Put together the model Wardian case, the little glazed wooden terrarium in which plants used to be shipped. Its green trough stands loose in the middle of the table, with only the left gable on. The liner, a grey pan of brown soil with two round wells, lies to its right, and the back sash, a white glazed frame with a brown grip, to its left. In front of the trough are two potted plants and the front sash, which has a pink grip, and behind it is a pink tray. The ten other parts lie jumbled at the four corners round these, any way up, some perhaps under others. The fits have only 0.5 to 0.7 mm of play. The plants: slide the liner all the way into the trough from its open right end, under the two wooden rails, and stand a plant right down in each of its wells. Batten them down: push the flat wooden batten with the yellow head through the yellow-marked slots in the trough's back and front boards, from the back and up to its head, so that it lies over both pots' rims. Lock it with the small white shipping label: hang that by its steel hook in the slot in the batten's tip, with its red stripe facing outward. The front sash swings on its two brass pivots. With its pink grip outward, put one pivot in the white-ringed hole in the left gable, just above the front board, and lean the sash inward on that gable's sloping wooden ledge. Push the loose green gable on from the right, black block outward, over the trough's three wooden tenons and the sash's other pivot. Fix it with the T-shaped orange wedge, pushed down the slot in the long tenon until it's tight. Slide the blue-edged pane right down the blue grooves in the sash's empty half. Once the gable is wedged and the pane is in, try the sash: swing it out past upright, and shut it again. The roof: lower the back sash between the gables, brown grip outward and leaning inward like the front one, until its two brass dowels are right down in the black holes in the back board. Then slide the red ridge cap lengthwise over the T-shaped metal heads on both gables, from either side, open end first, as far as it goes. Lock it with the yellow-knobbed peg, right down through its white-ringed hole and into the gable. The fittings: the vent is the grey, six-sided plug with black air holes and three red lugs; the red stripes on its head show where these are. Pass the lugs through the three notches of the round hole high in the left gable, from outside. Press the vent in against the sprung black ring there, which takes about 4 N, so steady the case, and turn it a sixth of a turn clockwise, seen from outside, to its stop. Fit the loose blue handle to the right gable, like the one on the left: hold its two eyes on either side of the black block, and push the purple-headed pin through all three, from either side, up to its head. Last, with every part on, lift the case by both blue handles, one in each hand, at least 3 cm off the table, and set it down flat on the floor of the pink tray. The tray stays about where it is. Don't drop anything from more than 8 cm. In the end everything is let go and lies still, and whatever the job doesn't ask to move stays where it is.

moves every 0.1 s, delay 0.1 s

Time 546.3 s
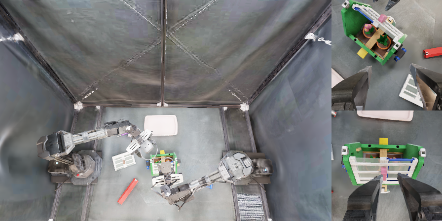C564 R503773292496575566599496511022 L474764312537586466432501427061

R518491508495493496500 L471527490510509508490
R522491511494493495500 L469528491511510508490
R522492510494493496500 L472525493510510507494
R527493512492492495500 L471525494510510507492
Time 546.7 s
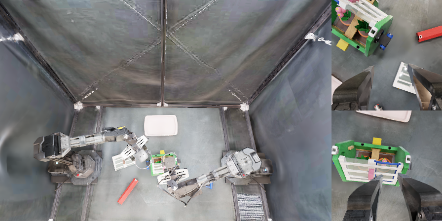C564 R511768296494580560597491521022 L464774308524594474423502436052

R533494513491489495500 L469526495511511507492
R531496513492490495500 L471523496510511506495
R533499512492490496500 L472522497510511506490
R536502511492489496500 L471522499510511506491
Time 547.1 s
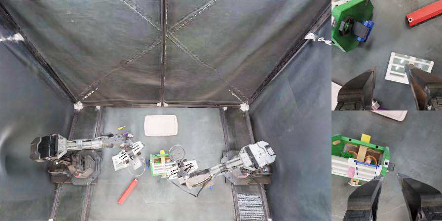C564 R522765300491585551593489535022 L455782307514597483416503445041

R536503510491489497500 L472522500510511506495
R537507509492489497500 L472522500509511506490
R538511508492488497500 L472522501509512506490
R540513507492488497500 L472522502510512506494
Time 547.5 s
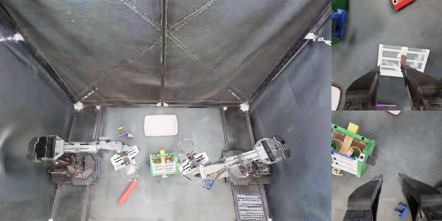C564 R535765304486590541586490549022 L446789306507599492410502456028

R525510504494493498500 L481514501507509504500
R524514502495493499500 L486512501505507503500
R526517501495491499500 L488512502504505502500
R527517501495491499500 L488513501504505503500
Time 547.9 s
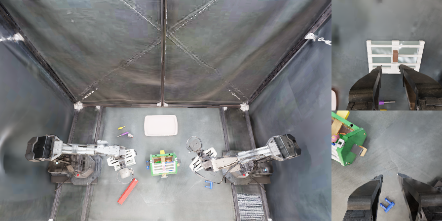C564 R544767306483592534581494558022 L442792306503600498407502463027

R523516501496493499500 L490511501503505502500
R516515499497495498500 L492508500502504502500
R513514499497496498500 L494506500502502502500
R511514499498496498500 L496504500501502502500
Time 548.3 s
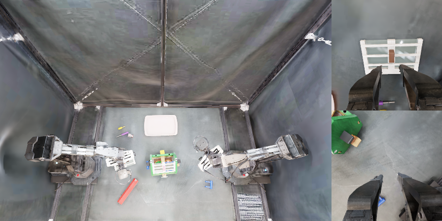C564 R552770307479593529576497565022 L439795307502600501406502466027

R509513499498497498500 L497503499
R507512499498497499500 L496503500
R507512499498497498500 L497503500
R507512498498497498500 L497503500
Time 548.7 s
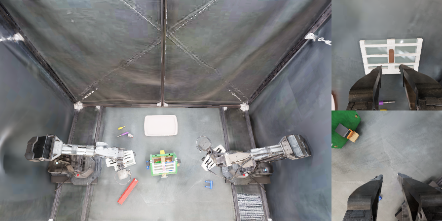C564 R556771307476594526573500568022 L439795307502600501406502467027

R507512498499498498500 L497503500
R504511498499498498500 L498501500
R502510499499498497500 L500500500
R500509498499499497500
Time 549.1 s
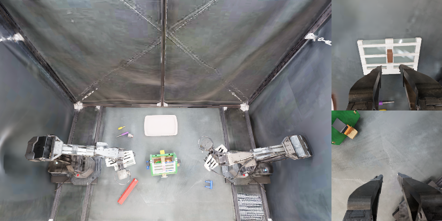C564 R558772307475594525572501570022 L439796307501600501405501467027

R499508498
R500508498
R500508498
R499506499
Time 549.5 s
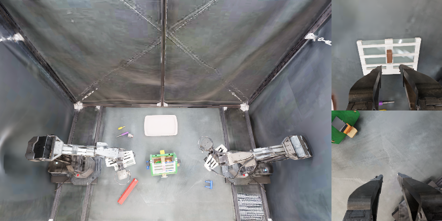C564 R558773307476594524571501570022 L439796306500600501405501468027

R499504499
R500502500
hold
hold
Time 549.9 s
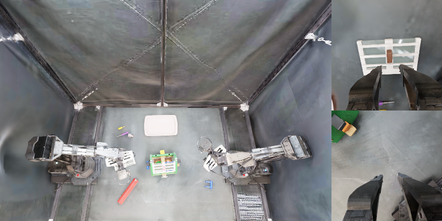C564 R558774307477594524571500570022 L439796306500600501405501468027

hold
L500506500
L501512500
L499517500
L499518501
L498516501
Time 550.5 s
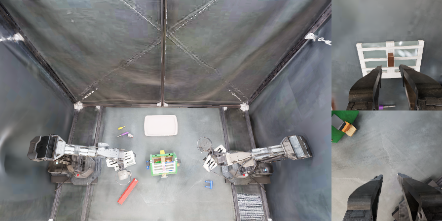C564 R558774307477594524571499570022 L439800306501600501405501468027

L498513501
L497508501
L498507501
L498509502
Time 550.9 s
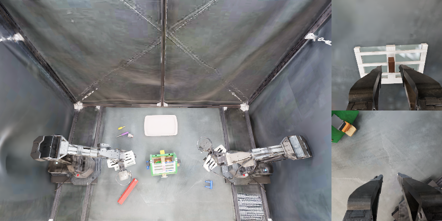C564 R558774307477594524571499570022 L439803306501600501405501468027

L498510501
L498510502
L497507502
L497504502
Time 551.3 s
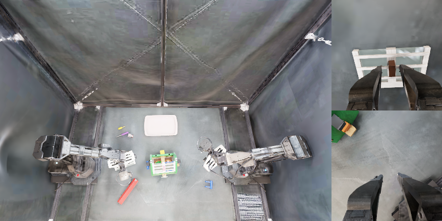C564 R558774307477594524571499570022 L439806306501600501405501468027

L498502501
L498502501
L497501502
L498501501
hold
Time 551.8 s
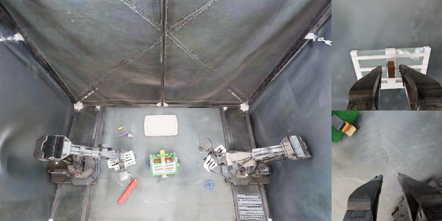C564 R558774307477594524571499570022 L439806306501600501405501469027

hold
hold
L500500501500500500473
L500500501500500500473
L500500501500500500487
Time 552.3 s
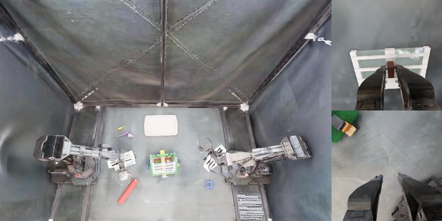C564 R558774307477594524571499570022 L439807306500600501405501469012

L500500501500499500491
L500500500500500500491
L500500500500500500491
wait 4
L501489501
L501480500
L506461499499499499491
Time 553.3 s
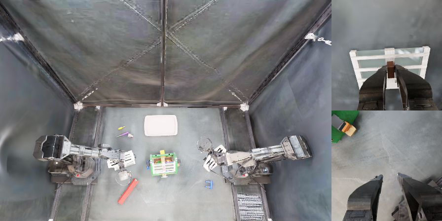C564 R558774307477594524571499570022 L438805307499600501405500468011

L513448498
L519439496496498499491
L521436494493498500491
L526436491490498500491
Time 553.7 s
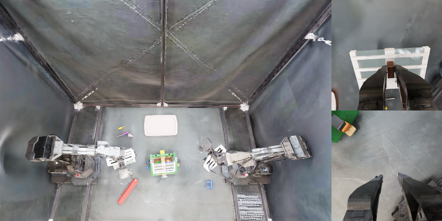C564 R558774307477594524571499570022 L441789306498600498406498466011

L529436489488498499491
L534439487485499499491
L538442486482500499491
L542447487480501499491
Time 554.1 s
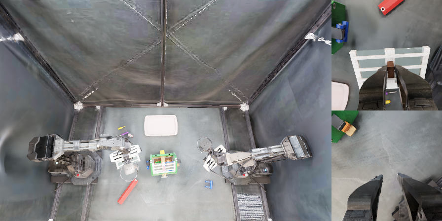C564 R558774307477594524571499570022 L451769304498599483407492464011

L545450488478502498491
L546458491478504496491
L547463493478505495491
L545471498478505493491
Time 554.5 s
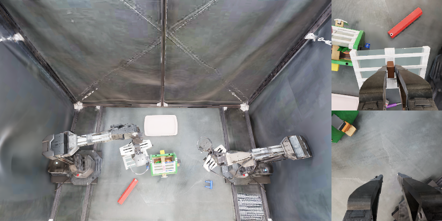C564 R558774307477594524571499570022 L466755302499591459406485469011

L543475500478506493491
L529482501486504494491
L528488503486504493491
L532491505483506491491
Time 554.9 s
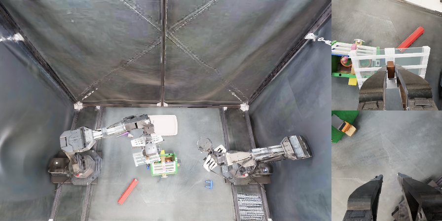C564 R558774307477594524571499570022 L480751304501580439404484477011

L536499511480506489491
L534504516480506488491
L523501510487504491491
L518505508489503491491
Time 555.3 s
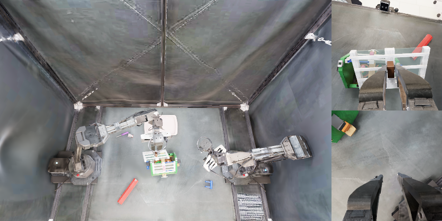C564 R558774307477594524571499570022 L491756311504565424402488484011

L518511507488504489491
L518513509488503489491
L514513509491502491491
L511510505493501492491
